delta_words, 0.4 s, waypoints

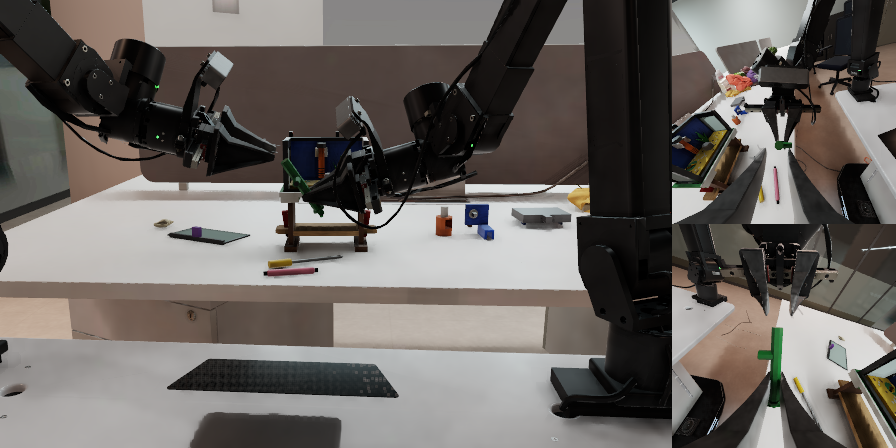R -30 140 759, -96 28 6, 0 -22 97, 10. L -90 85 746, 97 24 8, 2 26 -97, 24. Camera 264, 0 23 97, 100 0 0

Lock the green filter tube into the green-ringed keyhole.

R left 3 up 7 tipaway 2 ccw 1 tipleft 1 close 10 L down 1 tipaway 0 close 1
